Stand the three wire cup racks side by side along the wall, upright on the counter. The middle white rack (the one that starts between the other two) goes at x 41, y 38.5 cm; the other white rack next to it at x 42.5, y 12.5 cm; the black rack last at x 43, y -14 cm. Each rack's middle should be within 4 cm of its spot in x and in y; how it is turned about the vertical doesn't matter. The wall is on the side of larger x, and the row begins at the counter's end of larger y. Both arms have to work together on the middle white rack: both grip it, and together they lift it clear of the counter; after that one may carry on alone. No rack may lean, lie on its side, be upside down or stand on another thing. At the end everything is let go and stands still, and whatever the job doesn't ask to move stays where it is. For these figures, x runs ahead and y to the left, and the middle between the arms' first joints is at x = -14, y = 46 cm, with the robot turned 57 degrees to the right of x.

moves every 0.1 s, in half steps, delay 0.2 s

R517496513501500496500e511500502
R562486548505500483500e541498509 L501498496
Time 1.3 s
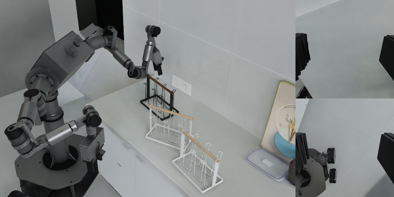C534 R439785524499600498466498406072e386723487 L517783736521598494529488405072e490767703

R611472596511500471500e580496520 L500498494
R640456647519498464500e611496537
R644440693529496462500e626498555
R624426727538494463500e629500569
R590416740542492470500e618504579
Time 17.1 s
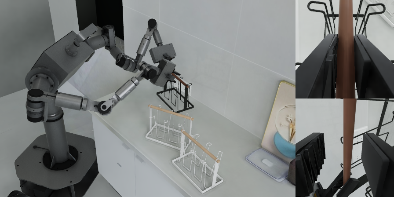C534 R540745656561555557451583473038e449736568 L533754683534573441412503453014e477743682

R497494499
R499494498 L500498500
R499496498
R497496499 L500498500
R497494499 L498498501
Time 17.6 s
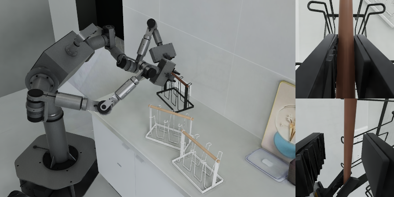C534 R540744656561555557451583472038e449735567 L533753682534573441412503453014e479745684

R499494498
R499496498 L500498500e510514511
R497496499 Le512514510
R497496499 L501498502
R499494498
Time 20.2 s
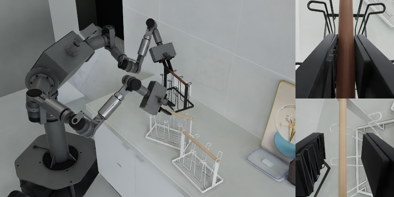C534 R529750585568570523462560429038e436729520 L533752682534573441412503453014e480746685

L508498497e502498499
L526496489500498500490e502494499
L546494479503494501490e502490499
L563496467503494503490e504486499
L574496452503494503490e504482499
L578498440503494501490e503480497
L578498427e503478497
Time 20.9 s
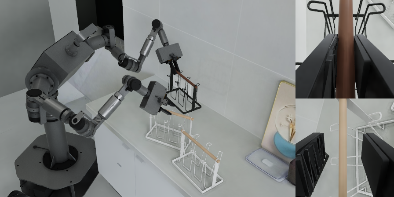C534 R529750585568570523462560429038e436729520 L548751675536575444414503448014e481743685

L570502417e506478498
L560502413498500501490e504478499
L545502414497502499490e501482497
L533500420497502497490e501484497
L520500438496502499490e499488498
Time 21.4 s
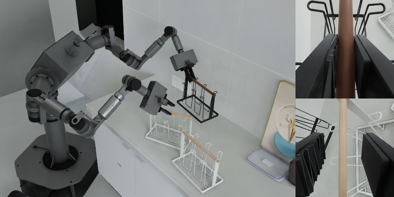C534 R529750586568570523462560429038e436729520 L566752652538574444415504447014e482738684

L508502463e502492499
L502500489e500496500
hold
hold
hold
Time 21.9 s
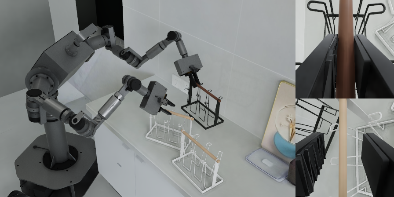C534 R529750586568570523462560429038e436729520 L569752644537573442415503448014e483736684

hold
L508500497e503498501
L528502490502494499490e513494508
L550506484502488499490e522490515
L562510478502486499490e531484521
L565512474502486499490e535482526
L560514472500488500490e535480528
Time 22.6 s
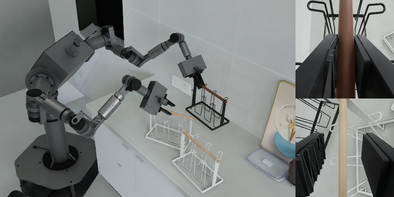C534 R529750586568570523462560429038e436729520 L579753640542573446419504441014e487734687

L550514474500490500490e533482526
L534512477500492500490e525486523
L519508487e513492512
L508502497e506498504
hold
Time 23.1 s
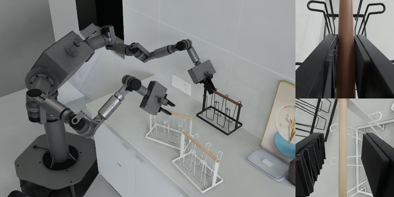C534 R529750586568570523462560429038e436729520 L591756633547573450424504435014e493730692

hold
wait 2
L499512498
L499524498
L500530500498500501490
L499530498
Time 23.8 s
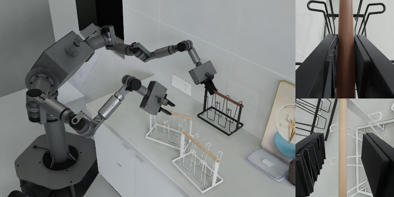C534 R529750586568570523462560429038e436729520 L592758634547573450425504434014e494731693

L500524500
L500518500
L499518498
L497510499500500500525
L498502501500500500525
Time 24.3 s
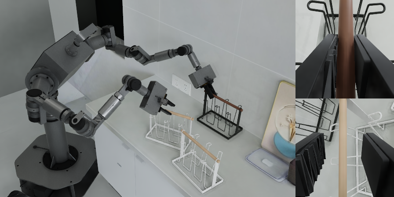C534 R529750586568570523462560429038e436729520 L592764634547572450425503434014e493735692

L500502500500500500507
hold
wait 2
L494492506
L488482513
L488480513
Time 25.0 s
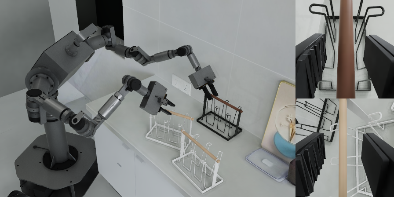C534 R529750586568570523462560429038e436729520 L591763634548572449425503434038e492736692

L488480513
L488480513
L488480513
L488480513
L488480513
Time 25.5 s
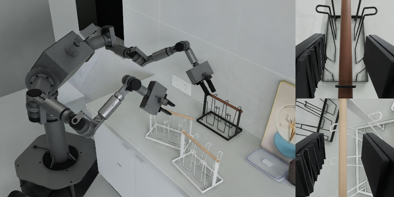C534 R529750586568570523462560429038e436729520 L588758638548572449425503434038e490736689

L492486507
L498496501
hold
hold
hold
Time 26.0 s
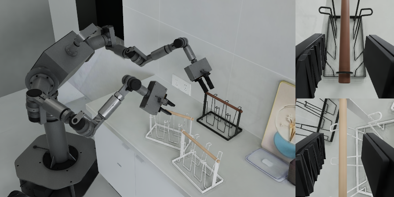C534 R529750586568570523462560429038e436729520 L586755640548572449425503434038e488735688

L497498497e499500498
L484496485496500506500e497500499
L468494469491498512500e497500497
L453490457489498517500e494500496
L436488446488498521500e494496496
L423488440490498525500e492496494
L412490438490498531500e492494494
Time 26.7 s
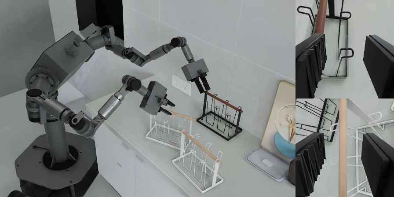C534 R529750586568570523462560429038e436729520 L576753631539573444427487433038e487735687

L402492442493498534500e489494493
L396496446497496533500e488496491
L391500452500496534500e487498492
L388504461504496535500e487494492
L391504469508496533500e487494492
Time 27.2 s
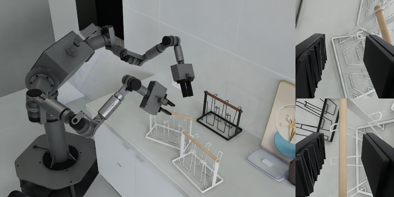C534 R529750586568570523462560429038e436729520 L548751614516578440438460432038e484734686

L398508477511496530500e489494493
L410508486511494526500e489496493
L421508492512496521500e489498493
L435510498511496519500e492496496
L455506499509496514500e494498496
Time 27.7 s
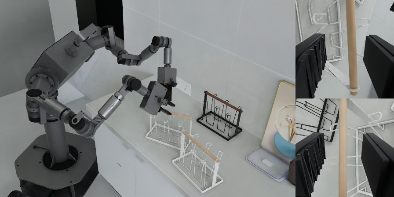C534 R529750586568570523462560429038e436729520 L521753609495585448455451425038e481732684

L475504501505498507500e497498497
L491502499e497502499
hold
hold
hold
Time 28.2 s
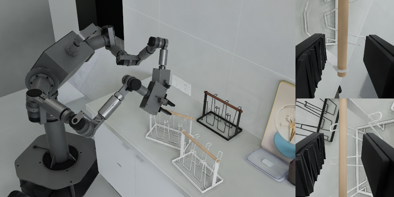C534 R529750586568570523462560429038e436729520 L514754609491587451460452422038e480732683

hold
R508508504500500500493 L497506499500502500493
R513518508500500500493 L494514496502502499493
R516520509 L495516493
R516520509 L496516495
R516520509 L494516496
R516522509 L494516494
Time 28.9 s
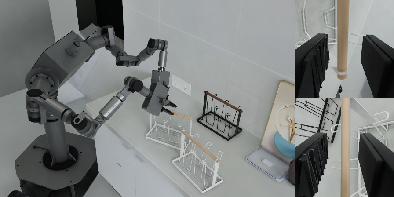C534 R533753588568569523463560429032e437730522 L513757608490587452459453422032e480734683

R515522507 L495516493e510516509
R513522508 L496516495500502500500e512516510
R514520510498502501500 L499518498
R516520509 L496516495
R517520511 L494516496
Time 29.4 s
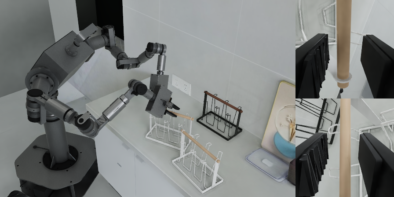C534 R537759590568569522462560429032e439733526 L512762606490587452458453422032e480737684

R516522509 L494516496
R516522509 L495516493
R516522509 L495516493500502500500e510512509
R508512506500500500493 L497510497500502500493e512508510
R501504502500500500493 L503506503502500499493
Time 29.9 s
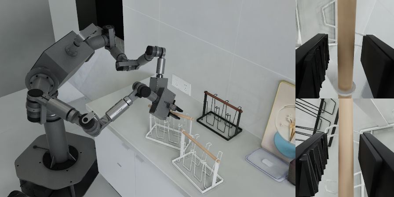C534 R542764592568569522462560429032e441735529 L509765604489587452457452423032e479740684

R500500500500500500486 L500500500500500500486
R500500500500500500486 L500498500500500500486
R500500500500500500490 L500500500500500500489
R500500500500500500491 L500500500500500500491
R500500500500500500495 L500500500499502498492
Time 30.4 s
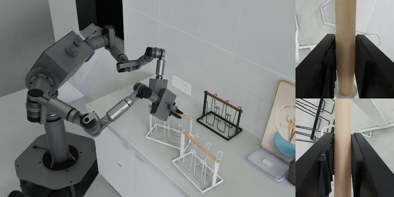C534 R542765592568570522463559429014e441735530 L510767605489587453459453422014e480741685

R500500500500500500495 L500500500499502498495
R500500500500500500494 L500500500500502500495
R500488500 L500488500
R500476500 L500476500
R501472502 L500472500
